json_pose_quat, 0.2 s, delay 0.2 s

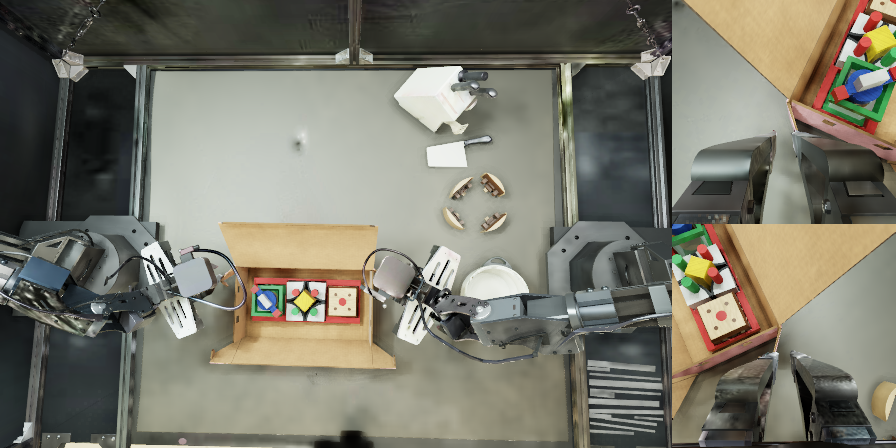R -9 -74 108, 27 45 -85, 90 -44 5, 10. L -7 242 100, 26 -45 -85, -91 -42 -5, 11. Camera 4 4 860, 10 3 -99, 2 -100 -3
{"right": {"position": [-0.009, -0.074, 0.108], "rotation": [0.124, -0.812, -0.516, -0.244], "gripper": 0.010}, "left": {"position": [-0.007, 0.242, 0.100], "rotation": [0.124, 0.808, -0.524, 0.239], "gripper": 0.011}}

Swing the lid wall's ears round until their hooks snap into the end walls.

{"right": {"position": [-0.007, -0.084, 0.099], "rotation": [0.185, -0.722, -0.633, -0.210]}, "left": {"position": [-0.003, 0.254, 0.093], "rotation": [0.183, 0.721, -0.636, 0.203], "gripper": 0.010}}
